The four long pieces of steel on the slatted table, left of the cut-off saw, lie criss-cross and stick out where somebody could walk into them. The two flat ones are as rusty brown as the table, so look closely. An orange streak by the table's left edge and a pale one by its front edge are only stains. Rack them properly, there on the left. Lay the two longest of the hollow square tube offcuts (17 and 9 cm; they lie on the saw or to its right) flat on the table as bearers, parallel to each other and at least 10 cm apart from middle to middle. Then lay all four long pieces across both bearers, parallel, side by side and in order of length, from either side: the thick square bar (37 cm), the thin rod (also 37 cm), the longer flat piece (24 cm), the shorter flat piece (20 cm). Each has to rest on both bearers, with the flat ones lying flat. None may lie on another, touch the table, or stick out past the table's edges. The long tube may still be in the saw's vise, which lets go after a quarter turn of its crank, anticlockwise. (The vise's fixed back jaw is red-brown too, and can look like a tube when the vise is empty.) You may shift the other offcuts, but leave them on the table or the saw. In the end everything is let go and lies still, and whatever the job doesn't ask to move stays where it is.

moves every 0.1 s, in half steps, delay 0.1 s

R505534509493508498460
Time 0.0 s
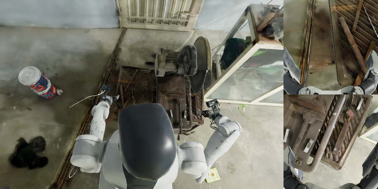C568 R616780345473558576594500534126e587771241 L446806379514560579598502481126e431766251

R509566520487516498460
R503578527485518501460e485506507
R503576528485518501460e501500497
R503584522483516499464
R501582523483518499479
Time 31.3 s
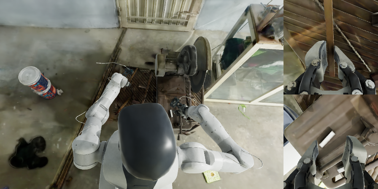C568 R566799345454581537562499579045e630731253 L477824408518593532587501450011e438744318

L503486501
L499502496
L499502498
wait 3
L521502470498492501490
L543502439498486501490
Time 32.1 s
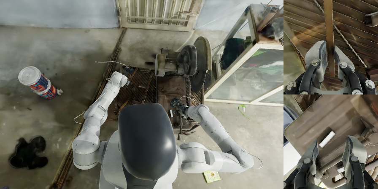C568 R566799345454581537562499579045e630731253 L478820407517593533588501453011e435746315

L560502421500488500490
L560500421500490500490
L561500423497490499490
L559500423497488499490
L561500423500488500490
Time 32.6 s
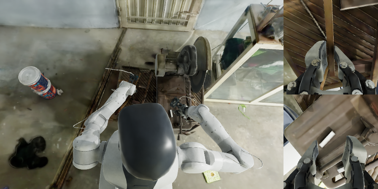C568 R566799345454581537562499579045e630731253 L490820390512593533593501464011e435754306

L561502423500488500490
L543520446497494499490
L524536471
L504536492
L503528495
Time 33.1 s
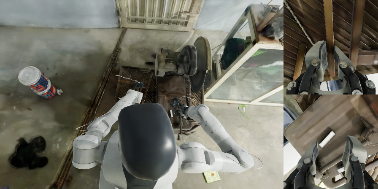C568 R566799345454581537562499579045e630731253 L500826377510594533596500471011e439759299

L501514497
L501506497
hold
hold
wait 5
L500500500500500500514
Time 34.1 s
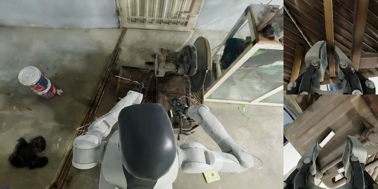C568 R566799345454581537562499579045e630731253 L500827377510594533596500471011e439759299

L500500500500498500508
L500500500500498500506
hold
hold
hold
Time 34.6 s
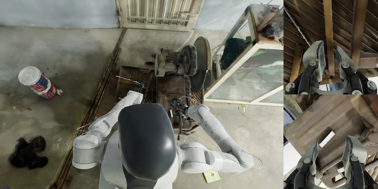C568 R566799345454581537562499579045e630731253 L500827377510594533596500471019e440759300

L497474503
L494450508
L477458550502480499500
L458480583502462499500
L450500590500458500500
L451506588500460500500
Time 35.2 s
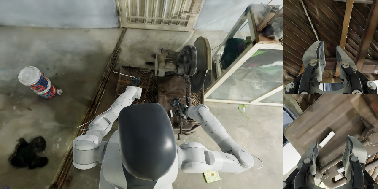C568 R566799345454581537562499579045e630731253 L493822389503594534600500492019e443755305

L455518580498464501500
L460528575498470501500
L476518542498484501500
L491502511
L501496502
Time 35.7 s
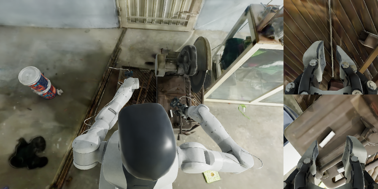C568 R566799345454581537562499579045e630731253 L485827402495594533599501512019e452748314

L503496501
L503496501
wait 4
L500514506500500500505
L499524509500500500505
L498526507
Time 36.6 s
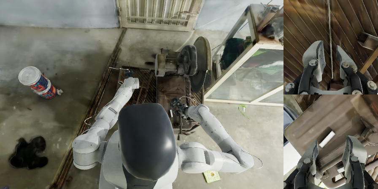C568 R566799345454581537562499579045e630731253 L485829403496594533599500512023e453746315

L498522507
L499516504
L499510503
L501510502
L501512502
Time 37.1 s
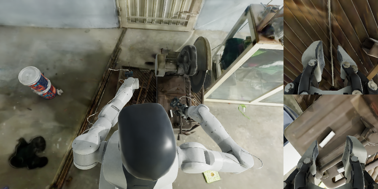C568 R566799345454581537562499579045e630731253 L485832404495594533599501512023e457743317

L502514499
L500514500
L500508500
L499504496
L499504496
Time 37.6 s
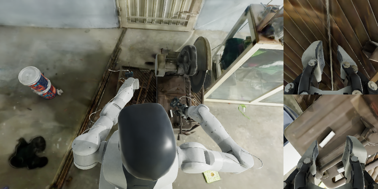C568 R566799345454581537562499579045e630731253 L485834405496594533599500512023e460740319

L499504496
L497504499
L499504498
L499504496
L499502496
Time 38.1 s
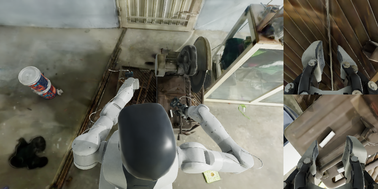C568 R566799345454581537562499579045e630731253 L485834405496594534599500512023e460740319

L499502496
hold
hold
hold
L499502498500500500477
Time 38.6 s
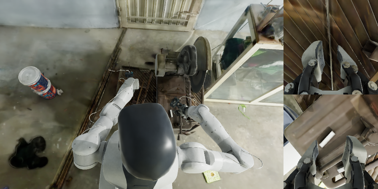C568 R566799345454581537562499579045e630731253 L485834405496594534599500512023e459740318

L499502498500500500477
L497502499500500500488
hold
hold
hold
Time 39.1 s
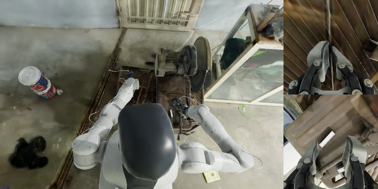C568 R566799345454581537562499579045e630731253 L485835404496594534599500512003e458741318

L499472498
L501442497
L510424505
L515418506
L510450505
L509478508
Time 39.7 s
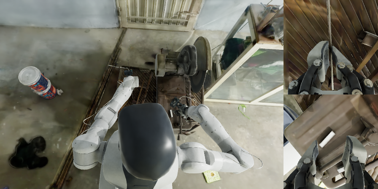C568 R566799345454581537562499579045e630731253 L485821403495594533599501512003e450747314

L508494504
L506494504
L506494504
L506492506
L506492504
L504494505
L503496503
